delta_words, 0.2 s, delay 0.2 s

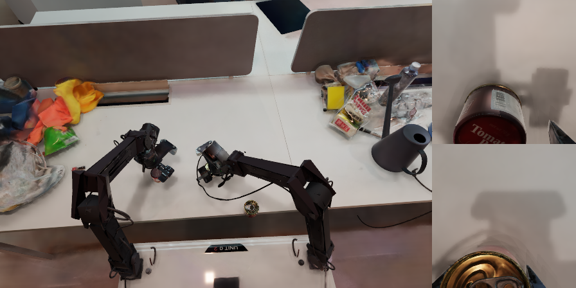R -33 884 423, -31 88 36, 81 5 59, 52. L -240 871 409, 4 100 4, 78 -1 -62, 87. Camera 911, -1 85 52, 100 2 0

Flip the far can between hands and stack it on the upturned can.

R left 1 up 42 near 1 tipnear 9 cw 3 tipleft 17 close 15 L right 22 up 57 near 12 tipaway 11 cw 5 tipright 15 open 1
